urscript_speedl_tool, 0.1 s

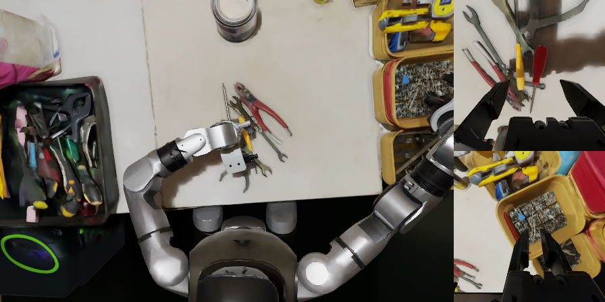R 397 701 52, 18 86 48, 94 0 -35, 17. L -37 819 -39, 9 100 -3, -96 8 -27, 82. Camera 874, -6 99 -9, 100 6 0

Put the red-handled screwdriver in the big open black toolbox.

speedl(in_tool([0.000, 0.000, 0.000, 0.00, 0.00, 0.00]), a=5) # right
rq_move(200) # right
speedl(in_tool([-0.020, 0.036, 0.008, -0.25, -0.15, 0.19]), a=5) # left
rq_move(0) # left
